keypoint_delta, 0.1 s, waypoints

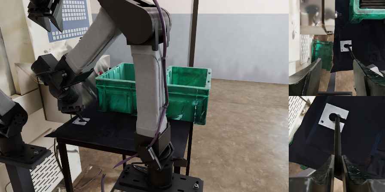R -241 331 691, -9 55 83, 99 -3 13, 10. L -302 55 769, 22 66 72, 95 0 -30, 45. Camera 424, 0 37 93, 100 1 0

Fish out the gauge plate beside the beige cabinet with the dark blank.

R546429506490505492470507493 L500500500506499498497499501
